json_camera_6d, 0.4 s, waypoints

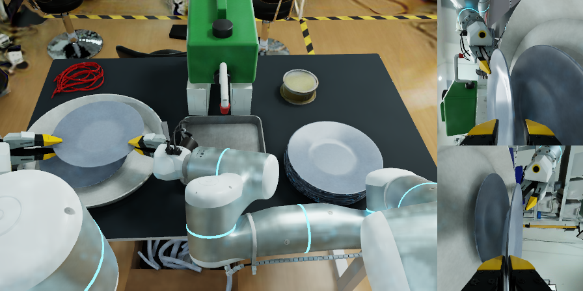R -227 -4 980, -90 -10 42, -24 -69 -68, 3. L -427 2 973, 85 -8 52, -30 73 61, 28. Camera 845, 1 -63 -78
{"right": {"position": [-0.227, -0.004, 0.980], "rotation": [-0.358, 0.715, -0.600, -0.239, -0.692, -0.682], "gripper": 0.003}, "left": {"position": [-0.427, 0.002, 0.973], "rotation": [0.428, 0.678, -0.597, -0.301, 0.730, 0.613], "gripper": 0.028}}

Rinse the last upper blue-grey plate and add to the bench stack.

{"right": {"position": [-0.227, -0.004, 0.980], "rotation": [-0.359, 0.715, -0.600, -0.239, -0.692, -0.681], "gripper": 0.000}, "left": {"position": [-0.422, 0.002, 0.976], "rotation": [0.424, 0.678, -0.601, -0.297, 0.731, 0.615], "gripper": 0.029}}
